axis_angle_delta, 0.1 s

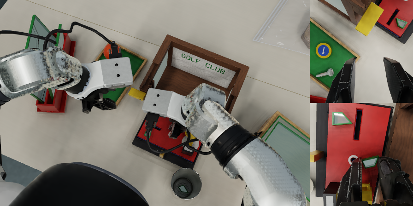R 293 17 45, -6 26 -96, 98 19 -1, 21. L 266 150 110, 26 -34 -90, -80 -60 0, 34. Camera 99 -34 681, 32 17 -93, 46 -89 0

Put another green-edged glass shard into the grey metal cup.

right position: 0.0 0.0 0.8; rotation: 0.20 0.58 -0.79 0.1; gripper: 1.4
left position: 0.0 0.1 0.0; rotation: 0.11 0.86 0.50 0.4; gripper: 3.4
